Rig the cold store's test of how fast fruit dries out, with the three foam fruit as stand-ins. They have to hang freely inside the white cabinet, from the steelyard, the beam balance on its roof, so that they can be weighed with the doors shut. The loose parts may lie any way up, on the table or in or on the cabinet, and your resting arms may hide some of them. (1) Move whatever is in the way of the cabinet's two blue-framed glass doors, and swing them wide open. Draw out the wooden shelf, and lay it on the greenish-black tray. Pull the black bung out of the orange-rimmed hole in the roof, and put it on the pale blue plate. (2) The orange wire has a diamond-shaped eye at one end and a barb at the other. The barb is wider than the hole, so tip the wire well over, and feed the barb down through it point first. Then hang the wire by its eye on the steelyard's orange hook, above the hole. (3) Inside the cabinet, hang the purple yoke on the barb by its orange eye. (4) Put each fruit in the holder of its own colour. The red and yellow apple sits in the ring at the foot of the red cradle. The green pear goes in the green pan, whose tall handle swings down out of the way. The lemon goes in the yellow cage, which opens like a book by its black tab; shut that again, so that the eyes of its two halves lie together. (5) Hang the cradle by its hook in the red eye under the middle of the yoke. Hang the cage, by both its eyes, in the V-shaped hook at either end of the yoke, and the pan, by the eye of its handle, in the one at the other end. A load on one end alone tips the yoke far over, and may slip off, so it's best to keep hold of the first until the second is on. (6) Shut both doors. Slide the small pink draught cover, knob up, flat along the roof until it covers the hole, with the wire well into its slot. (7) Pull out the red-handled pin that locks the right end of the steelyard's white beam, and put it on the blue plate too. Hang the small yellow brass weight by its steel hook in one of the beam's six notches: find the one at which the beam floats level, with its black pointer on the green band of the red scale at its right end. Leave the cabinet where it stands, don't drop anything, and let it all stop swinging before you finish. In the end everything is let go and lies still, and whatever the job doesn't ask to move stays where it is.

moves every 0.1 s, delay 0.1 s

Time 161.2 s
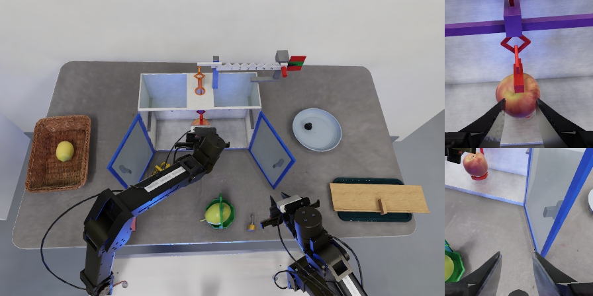C565 R553706306474557578594497533030 L498715362496553585600504502030

R456513478509506498506 L472499441489507500505
R453514477513505505506 L471501439489508499500
R453514483515507511500 L469503438489507499508
R455513489517509515500 L467502439489505499508
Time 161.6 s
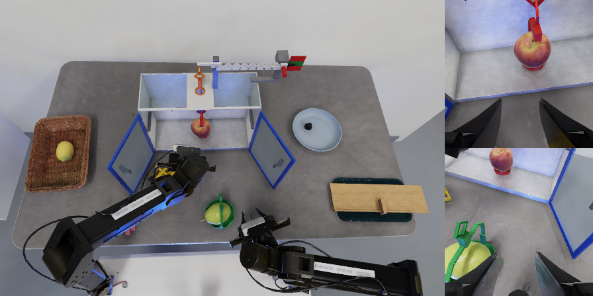C565 R534712296477551583594490532035 L488713340503563578600504493037

R465509497518511514500 L463501441490503499508
R474505501517511511500 L460502444490501499500
R484503505515510507500 L453503451491499499507
R489502505514509504500 L447504456491498499506
